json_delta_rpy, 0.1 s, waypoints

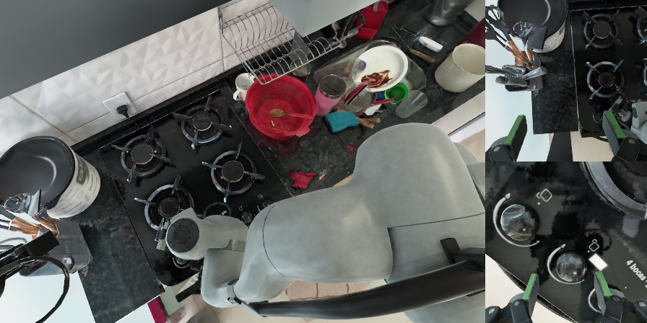R 238 102 23, -2 1 -100, 74 -67 -1, 65. L 346 336 430, 44 -1 -90, -2 -100 0, 85. Camera 139 24 904, 30 -18 -93, -52 -86 0

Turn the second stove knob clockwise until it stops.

{"right": {"position": {"x": 8.7, "y": 3.2, "z": -14.9}, "rotation": {"roll": -0.7, "pitch": -1.0, "yaw": 3.9}}}
